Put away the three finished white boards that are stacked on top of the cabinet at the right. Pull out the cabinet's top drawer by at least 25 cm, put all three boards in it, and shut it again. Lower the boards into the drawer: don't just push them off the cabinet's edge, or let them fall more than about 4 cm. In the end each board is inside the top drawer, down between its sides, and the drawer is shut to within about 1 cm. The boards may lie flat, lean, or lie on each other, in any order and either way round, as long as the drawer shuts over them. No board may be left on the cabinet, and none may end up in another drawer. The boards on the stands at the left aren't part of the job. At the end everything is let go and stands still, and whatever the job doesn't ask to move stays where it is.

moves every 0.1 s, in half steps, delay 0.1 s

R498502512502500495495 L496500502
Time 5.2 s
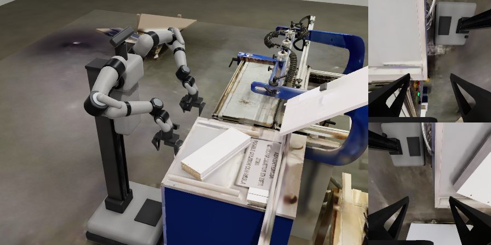C535 R481781592496600499593503463089e414691561 L513781680497600501406497533089e484693749

R500502522502498490495 L495502504498500501500
R496504521503498492500 L495502504
R492506517503500492488 L493502503496500500493
R493506518504502490488e496482506 L494500501494502501493e491476499
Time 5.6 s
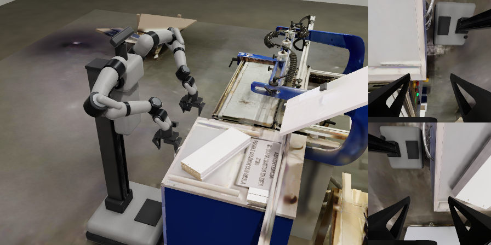C535 R480782598504600502594497466075e414691561 L511782680495600499406496533084e483691749

R489508526504500490494e499480507 L493500503e490472498
R504500520501498487500 L502498504497500497500
R512496523502498484500 L504496498494500496500
R502500525503498488500 L496500502
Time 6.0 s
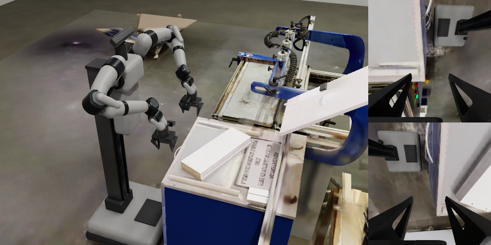C535 R480782603513599504594489467072e413690562 L510783681495600497406496533082e481688750

R495506524505498491488e500488504 L493500503496500500493
R496506521504500490488e502484506 L492500501493500499493e488478498
R506500519503500486494 L488502503494500501500e488474498
R508500525504498483500 L498498505
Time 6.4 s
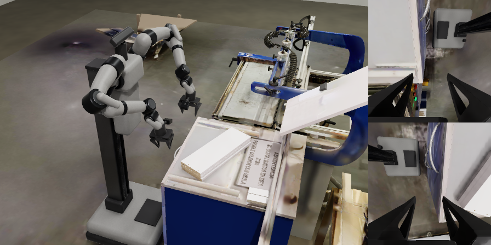C535 R479784607518598506593485467059e413690562 L507784683493600495405495532075e479687750

R499506529505496487500 L503494501494502496500
R494508527504498490500e509494505 L494500502493500499500
R504508520503500488489e513492505 L492504506494500501490
R513506521503498486489 L486506504492500501490
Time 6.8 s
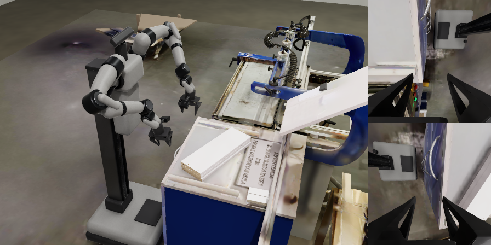C535 R478786614527596511592478468051e414691562 L508783683495599491406499533067e477684751

R513508521502496484494 L485506506492500501495e485482500
R504516524503496488500 L485504506494500502500e487480499
R502518525505498487500 L501498506495498498500
R506512519503498488500e521504504 L504496498491500495500
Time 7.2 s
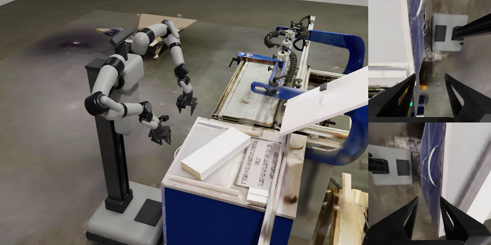C535 R479788618535592514590470469047e416693562 L505785684493599487405498532064e475682752

R504518516503498492493e526502504 L495502504493500499492
R521514513502498488493 L491506504496500500492
R523516514503498486500 L493508503496500502495
R513522516504498490500 L492508501494500502500
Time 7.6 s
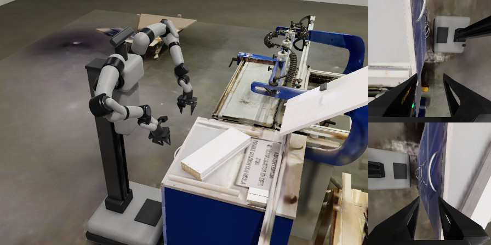C535 R480792622540590517589466470040e420696562 L504785685493598484405499532056e473681752

R513522514502498490500 L493508505e494488496
R513522516502498490500 L494508507496500500500e492486497
R514522518504498490500 L501502502494500496500
R512516512503498492500 L503498492492502497500
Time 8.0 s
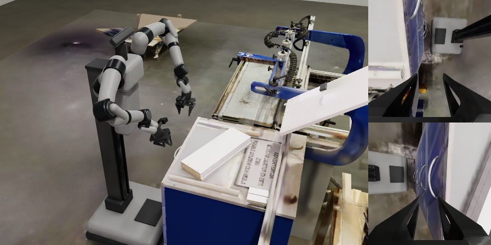C535 R481797626545587520587461471040e422702563 L503787686493598481405499532056e472681752

R515516509503498492494 L497504499496500500495
R519518509502498488494 L497510503496500502495
R518522512502498488500 L496512506
R517522514504498490500 L496512506496500500500
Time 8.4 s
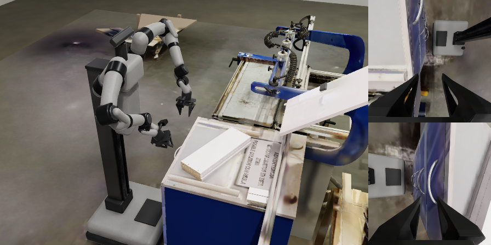C535 R484802629550583523585457472034e425707563 L502789686492597478405499532052e472681753

R518520512504498490500 L496512502
R517520508502498490500 L498512505
R515518511503498492500e489540500 L497510503496500500500
R514512507501500493500e482536499 L498508501
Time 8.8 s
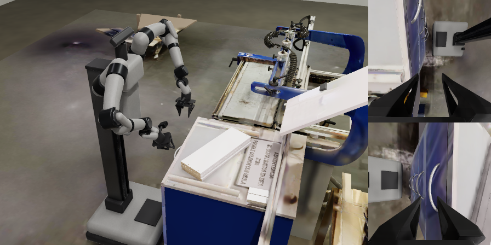C535 R488805632556579527582451472034e425713564 L501791686491597476405499532052e472682753

R501516502 L500508504
R499518498 L499508503
R510516498 L498508501498500501500
R513514499499500498500e490526502 L498508501
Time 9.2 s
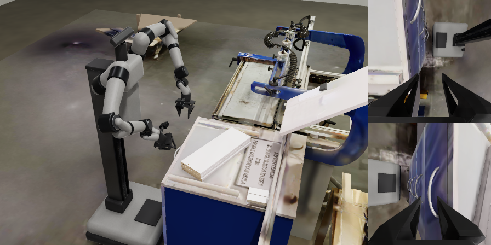C535 R488807633556578527582451472034e424719564 L501792687491597476405499531052e472682753

R511512500e486528502 L498506501496500500500
R502516499 L498504501
R500516496 L498506501e504494494
R505512496 L501506502e504494494
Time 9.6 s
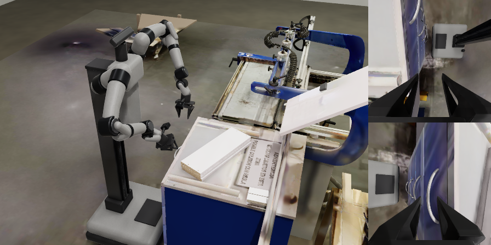C535 R489809634556578528582451471034e423722565 L500794688490596475405498531052e473683753

R507508497 L507500495
R508508499499500498494e488518503 L508494488
R507510497499500498494e486520502 L502498495
R503512497 L500500496
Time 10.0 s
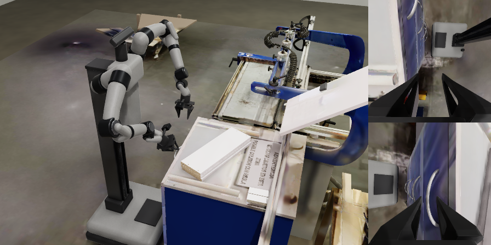C535 R492810634558577528581449472029e423724565 L500794688490596475405498531052e473682752

R500512496 L500500496496502500500
R505510496 L500500496
R507510497 L502502499
R511508500 L500502500
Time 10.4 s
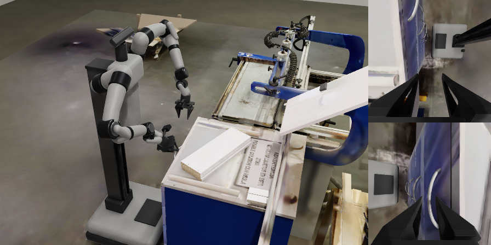C535 R491812635557578528582450472029e422727566 L500795688490596474405499531051e473682752

R508508499e493520503 L501502497
R507508497e488518503 L501502497
R499506498499502503471
R497506493497502503471
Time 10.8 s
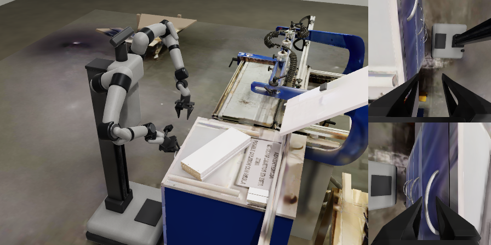C535 R493813635557578528582450472011e422729566 L500795688490596474405498531051e473682752

R501502493498502501486
R503500492498502501492
R501500493498502501492
R501500493498502501492
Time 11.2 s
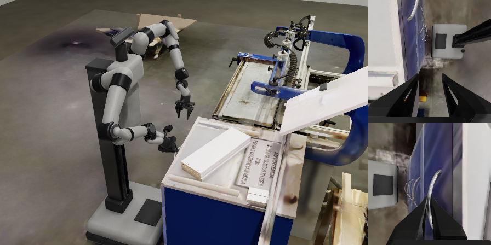C535 R492814635556578528582451472009e422729566 L500795688490596473405499532051e473683752

R501500493
R502500495
R500500496
R500500496
R500500496
R500500496
R500500496
R500500496
R488500498
R477500503501500502492
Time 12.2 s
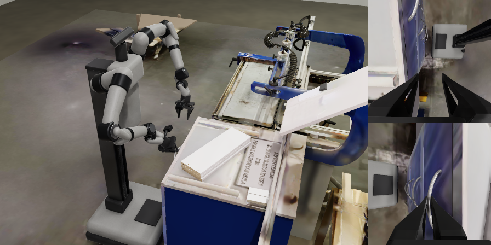C535 R492814635556578527582451471009e421729566 L500795688490596473405499532051e473683752

R481500502
R477500501502500504492
R473500503
R466500506500500504492
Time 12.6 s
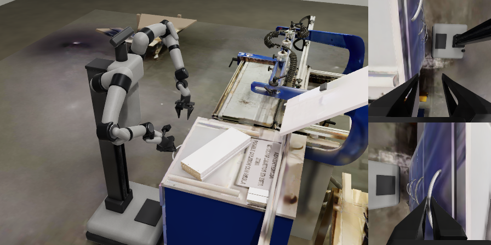C535 R489814637555579528583452471009e420729566 L500795688490596473405499532051e473683752

R466500506
R477500503e480504498
R477500503501500502492e478504499
R472500505502500504492
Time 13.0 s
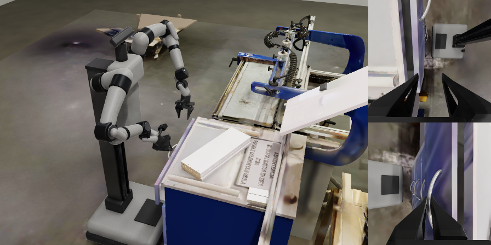C535 R483814638554579528584454470009e418730566 L500795688490596473405499532051e473683752

R469500504500500504492
R466500506500500504492
R474500505
R479500502 L500512500500500500495
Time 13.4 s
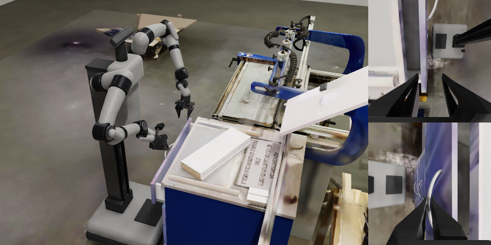C535 R478814640551581529585457470009e416730566 L500795688490596473405499532051e474683752

R481500502501500502491 L500524500500500500495
R477500503 L497530499
R483500501501500502524 L497530497
R490500498499500503524 L497528499
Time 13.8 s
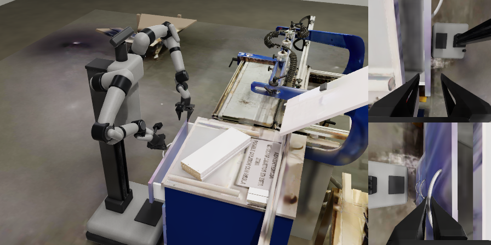C535 R475814641551581529585457470013e415729566 L501800688491596473405499531047e476686751

R497500497498500501519 L497530499
L497530499
R500498504 L497530497
L497528499
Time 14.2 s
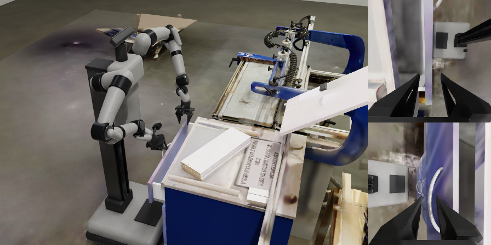C535 R475814640550582528585458470031e415729566 L500806688491596473405499532047e479690750

L499530498
L499526498
R495490498 L489514500498500501488
R487480495 L484502503498500501488
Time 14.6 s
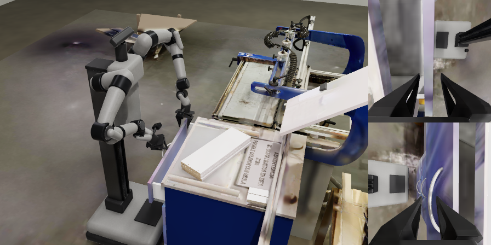C535 R474812641550581529586458470031e414728565 L500811687491596473405500532037e481693749

R485478489 L482500508500500500494
R491480480498502501500 L479500507
R497478477499502503500 L482500508
R500476478498502505500 L478500509
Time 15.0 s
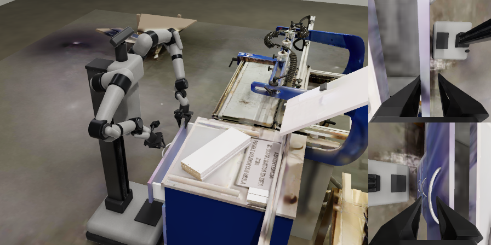C535 R473808638551582528585457470031e413723564 L499811688492596472405502532034e481693749

R496480480499502509500 L473500509
R494480481499502509500 L472500510
R494482476499502507500 L473500509
R495484483501500506500 L477500508
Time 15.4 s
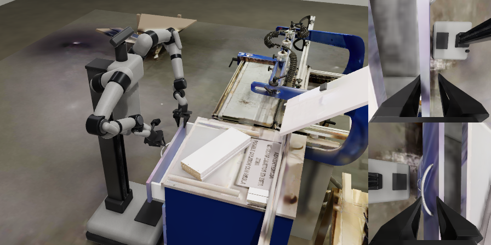C535 R473803634548583527587460470031e412717562 L497811688492596472405502532034e480693750

R497488482499500507492 L472500510
R501484482499502507492e509462496 L464500513
R504482479501502506500e512456497 L458502514
R513478475500500504500 L456502514502500506500
